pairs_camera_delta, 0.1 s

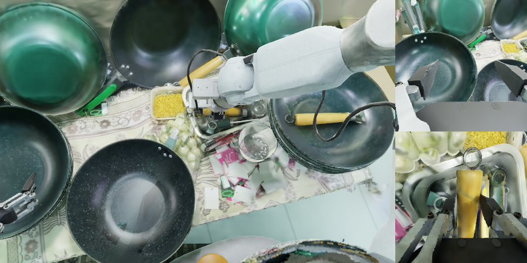R 31 -60 996, -20 16 97, -3 -99 16, 34. L -370 90 665, -5 -54 84, 100 -7 2, 86. Camera 939, 0 -37 -93

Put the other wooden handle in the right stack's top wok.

R: position x=+4 y=-10 z=-31 rotation rx=+0.0 ry=+0.1 rz=+0.0 grip=-34 | L: position x=+13 y=+27 z=+17 rotation rx=-5.1 ry=+2.1 rz=-5.6 grip=-42
